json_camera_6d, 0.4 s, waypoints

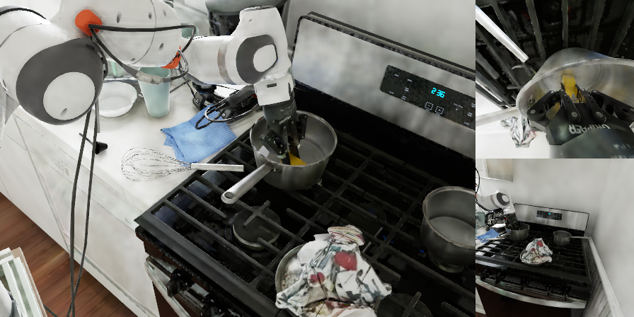R 121 -1 1110, 24 86 45, 73 -46 50, 27. Camera 839, 0 -72 -69
{"arm": {"position": [0.121, -0.001, 1.110], "rotation": [-0.639, -0.209, 0.740, 0.732, -0.460, 0.503], "gripper": 0.027}}

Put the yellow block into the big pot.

{"arm": {"position": [0.121, 0.001, 1.114], "rotation": [-0.635, -0.217, 0.741, 0.735, -0.465, 0.493], "gripper": 0.000}}
